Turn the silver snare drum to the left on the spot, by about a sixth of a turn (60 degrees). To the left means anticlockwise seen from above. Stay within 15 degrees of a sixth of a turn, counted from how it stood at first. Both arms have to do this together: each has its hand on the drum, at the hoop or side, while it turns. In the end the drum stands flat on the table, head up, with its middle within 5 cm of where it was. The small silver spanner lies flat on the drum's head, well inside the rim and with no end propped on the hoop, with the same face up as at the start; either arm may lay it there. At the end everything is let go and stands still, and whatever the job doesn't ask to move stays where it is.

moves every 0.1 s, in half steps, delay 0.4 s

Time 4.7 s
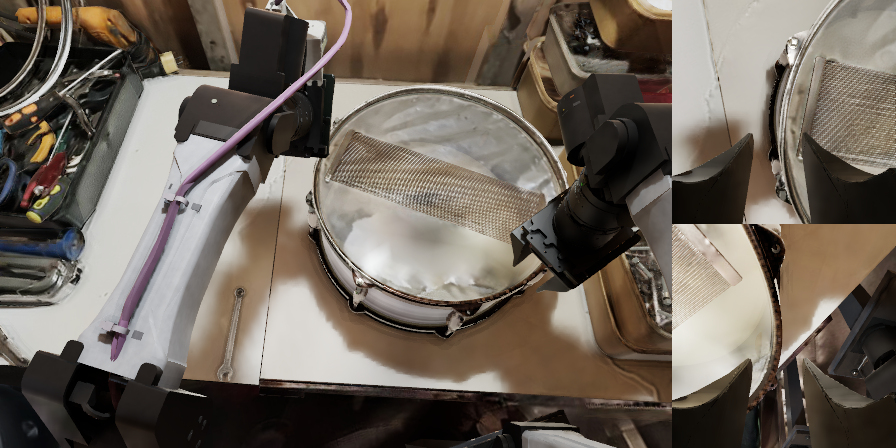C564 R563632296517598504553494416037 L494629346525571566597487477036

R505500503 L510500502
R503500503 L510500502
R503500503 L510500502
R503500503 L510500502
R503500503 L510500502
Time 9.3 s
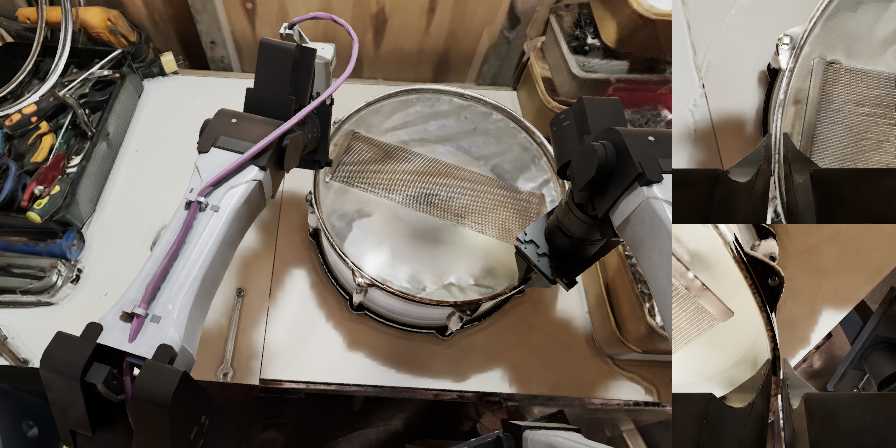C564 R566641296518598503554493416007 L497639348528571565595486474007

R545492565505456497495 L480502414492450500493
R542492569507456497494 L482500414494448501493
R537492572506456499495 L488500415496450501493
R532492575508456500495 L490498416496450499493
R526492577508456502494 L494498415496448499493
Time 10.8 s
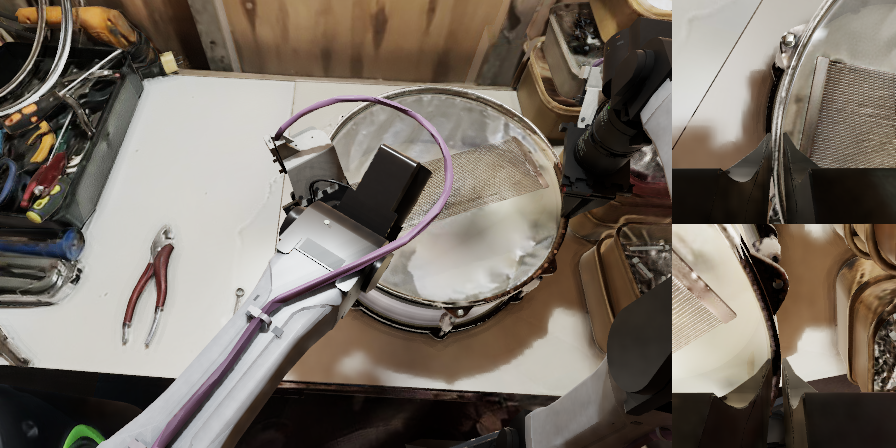C564 R583641322511599512597492476007 L498639315474571566588489546007

R492500498 L495502493494504501493
R492500498 L495502495496504501493
R495498505498496502495 L499498487496500501493
R495496513498490502495 L500496480495494503493
R496494528498480502495 L510496465496484501493
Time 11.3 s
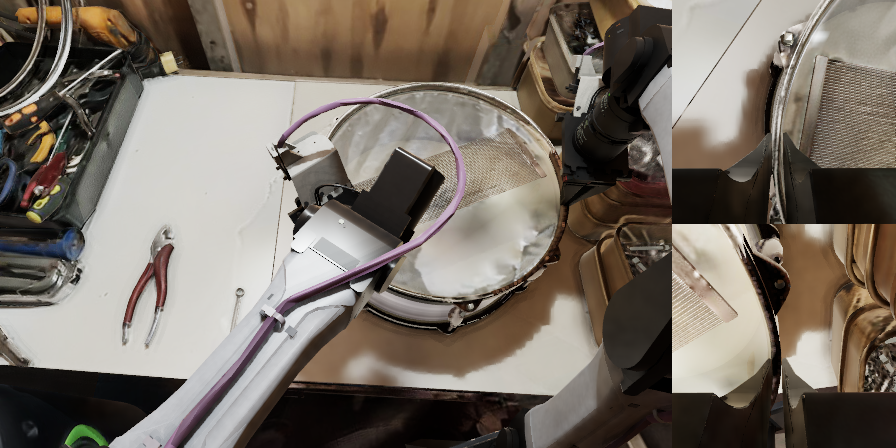C564 R584641327509599514599493485007 L499639314471571565585488551007

R495494540500472502495 L519494453498476500493
R497494540504474501494 L519494459500480500493
R495492542506474501495 L518494465502480500493
R492492543506476501495 L517494471502482500493
R492492545506476501494 L517494471504482501493
R488492543508478502495 L514494474504484499493
R487492538508480502495 L511494480502486500493
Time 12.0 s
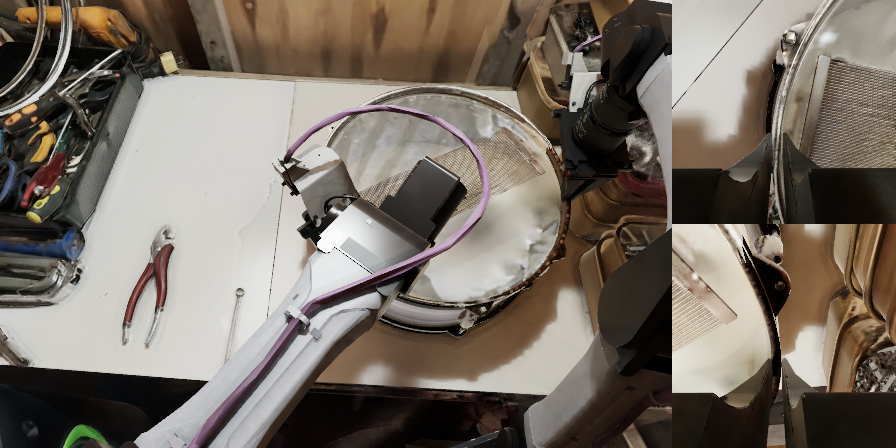C564 R584641329507599511600493493007 L501639309465573559580490560007

R485494538508482502495 L508496481502488500493
R485494540508482502495 L508496481502488500493
R483496539508480502495 L509498479504486501493
R481496539508480502495 L509498479502486500493
R482496533506484501495 L505498485502490500493
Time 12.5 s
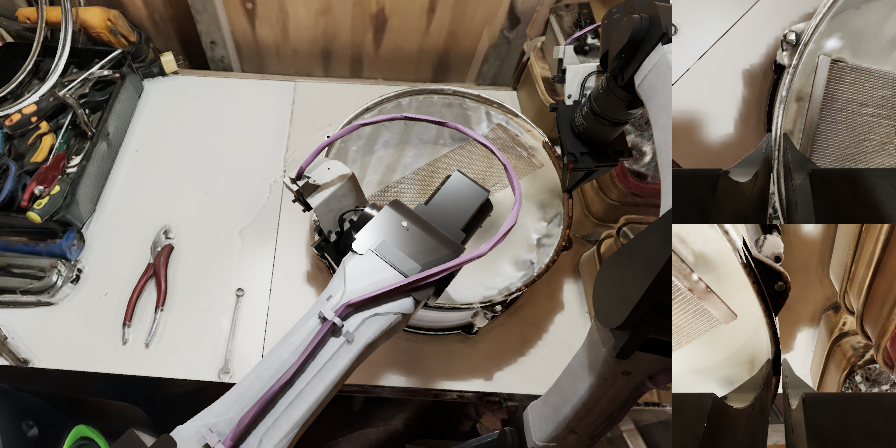C564 R585641333506599511600494502007 L504639305459573556574490567007

R483496529506488501495 L502498490502494500493
R484496527506490501495 L500498492
R482496525508490502495 L500498492
R482496525508490502495 L498498491
R482496525506490501495 L500498492
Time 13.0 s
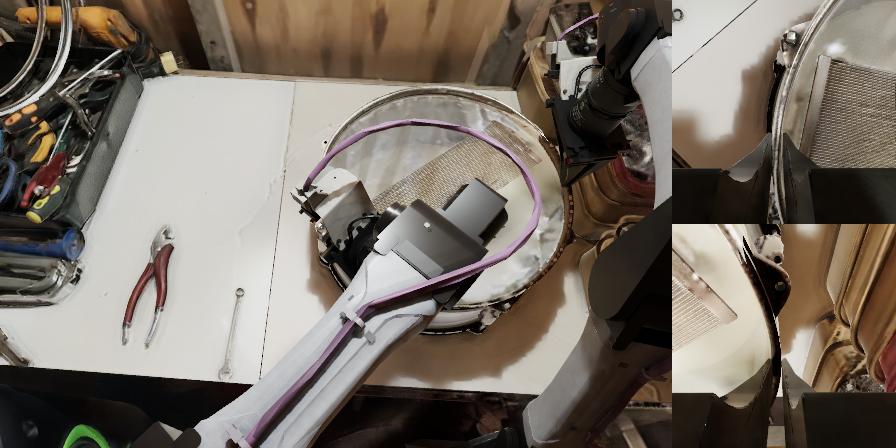C564 R585641335506599511599494508007 L506639303456572553570490571007

R482496525506490501495 L498498491
R482496525508490502495 L500498492
R482496525508490502495 L498498491
R482496525506490501495 L500498492
R482496525506490501495 L500498492
R482496525508490502495 L500498492
R482496525508490502495 L500498492
R482496525506490501495 L498498491
R482496525506490501495 L499498494
R482496525507492504495 L497498493
R483496523508492502495 L497498495
R483496523506492501495 L497498495
R483496523506492501521 L497498495500498500519
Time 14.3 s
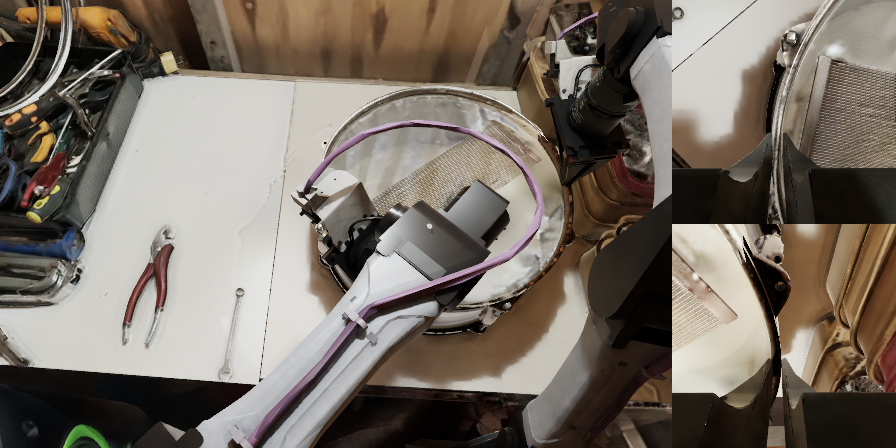C564 R585641335505599511599494509007 L506639302456572553569490571007

R483496523505492503521 L497498495500498500519
R483496521505492503516 L499498496500500500516
R482500515503492503500 L496496501
R483500513502492502500 L493496503
R483500511502492502500 L493496503
R484500509499492504500 L493496503
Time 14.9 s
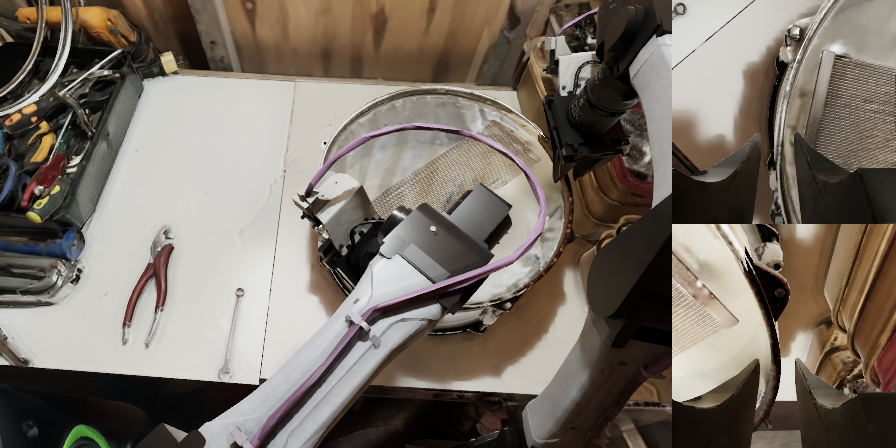C564 R585641337506599514599493509026 L507639301456573553569490572025

R482482506501494504500 L489474502502502502500
R483462504505496505500 L484454500502506502500
R479438491511500507500 L460448495503518503500
R480424481515504507500 L435448490503530503500
R479416473517506508500 L417448477501534506500
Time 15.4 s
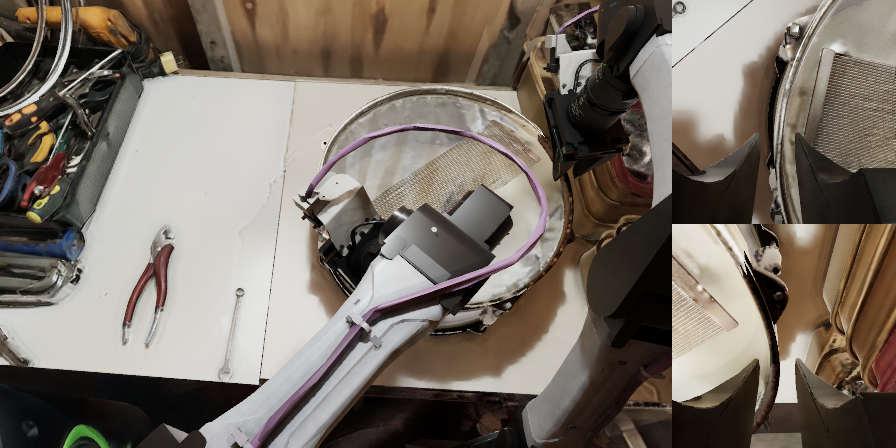C564 R585640338506599514599493509026 L507639301456573552569490572025

R477402466525508510500 L401464474498536510500
R477400458528508510500 L401492474495538513500
R477408448524510512500 L403514468492540517500
R475424437520510513500 L405524468492542517500
R474438433515510514500 L409526467492544517500
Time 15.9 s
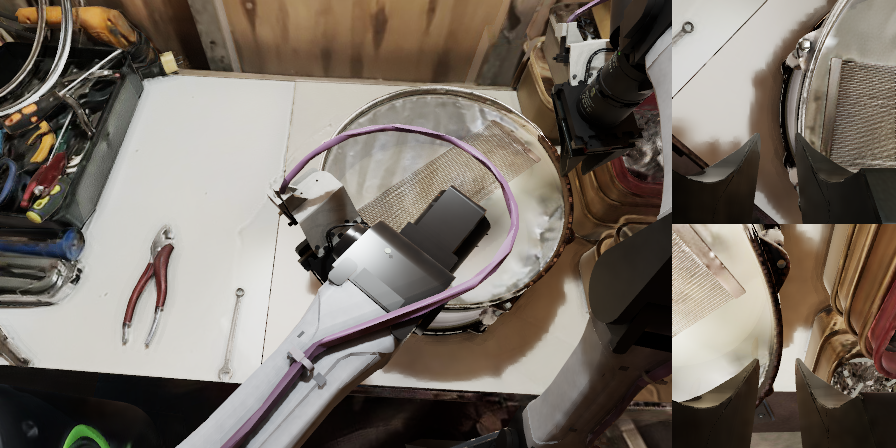C564 R584632335506598517600493507026 L500633299464572559577487563025

R474446433513510513500 L413526468492542517500
R474446431515510514500 L417534469493544515500
R473446426517510514500 L421542470493544515500
R473450426515510514500 L427546469493544515500
R473458437513508513500 L437552472495546513500
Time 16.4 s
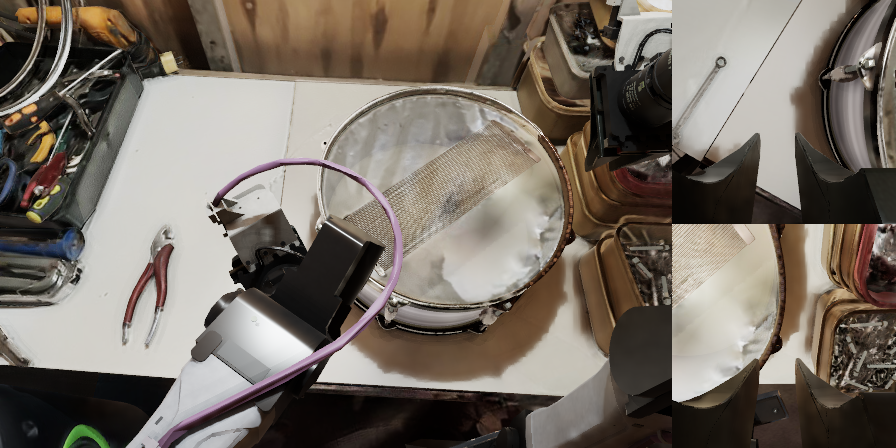C564 R582616326505595532600495498026 L484637295475571566589489545025

R475468447511506513500 L441558472495546511500
R477476456508504512500 L447560472495546511500
R478486469504502509500 L458564476495546511500
R480494479502498509500 L471562481498544510500
R483500486500498508500 L479556485498540508500
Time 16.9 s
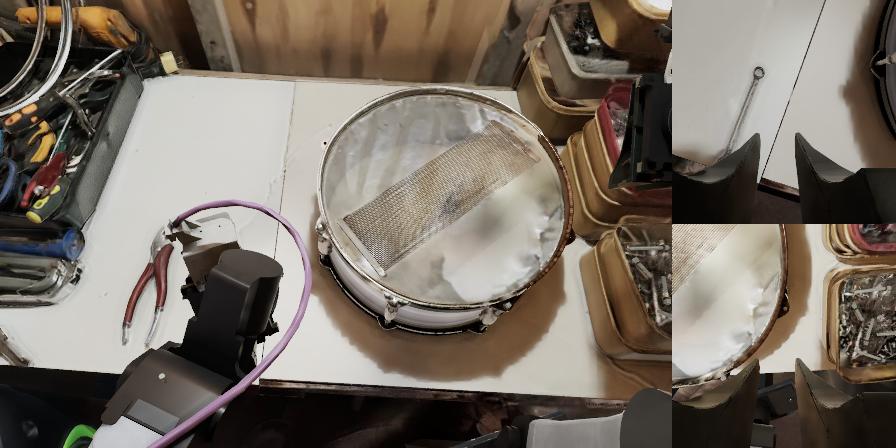C564 R581605313506590542599499490026 L469647291487571569597494524025

R484500490500498508500 L483546486498534508500
R486498491501498506500 L488532489499526506500
R486498491501498506500 L490530490499520506500
R486498491501496506500 L492530492499516504500
R486498491501496506500 L492532492499512504500
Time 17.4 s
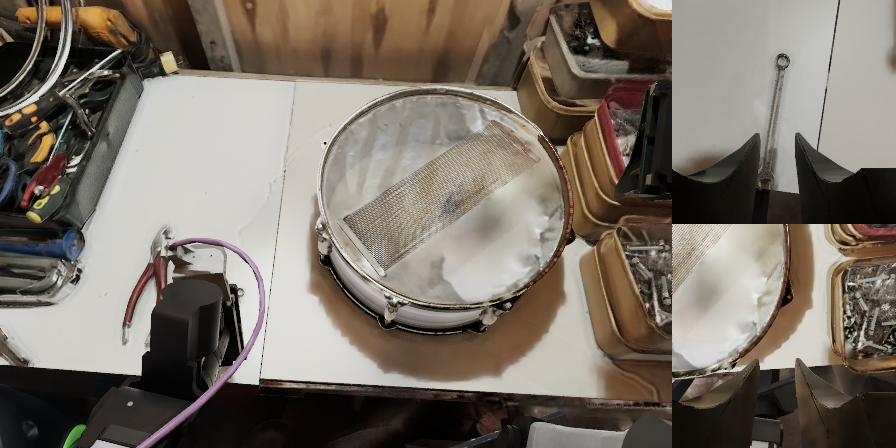C564 R580603310505589544599501487026 L462660288499572569600498503025

R486498491501496506500 L489528493499510504500
R486498491501496506500 L489526493499508504500
R486498491501496506500 L489524493499508504500
R488498491501498506500 L489526493499508504500
R492498492 L489520493500506502500
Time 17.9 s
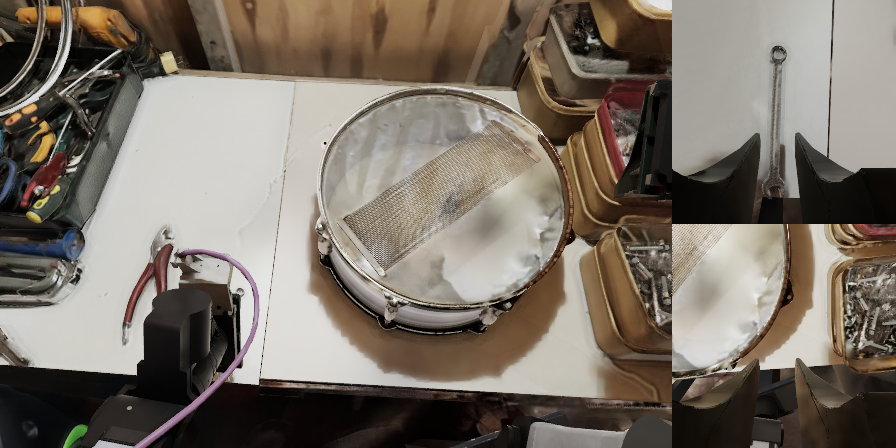C564 R580603310505589544599501487026 L461665287505572569600499493025

R495498495 L489514493
R497500497 L491508494
L491506496
L491506496
L489506495
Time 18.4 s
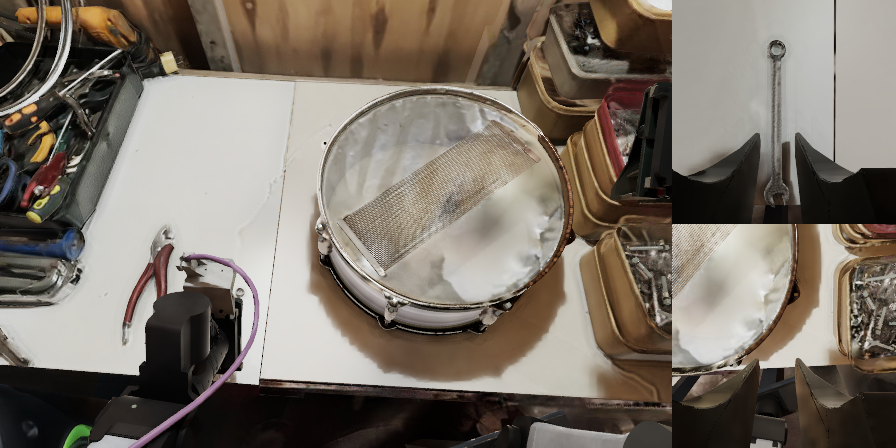C564 R578603309502589545599503488026 L461668287507573568599500490025

L489506495
L489506495
L491506496
L491506496
L493504496
L493504496
L493504496
L495502497
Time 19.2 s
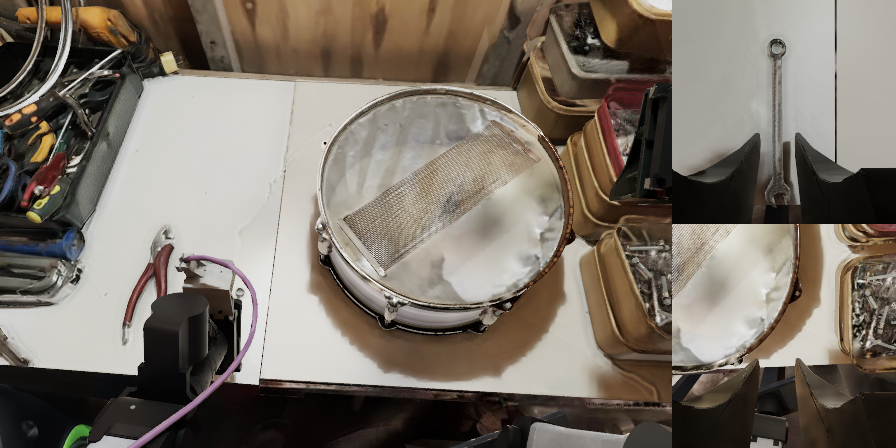C564 R578603309502589545599504488026 L461669287508573568599499489025

hold
hold
L498504502
L498510502
L498512502
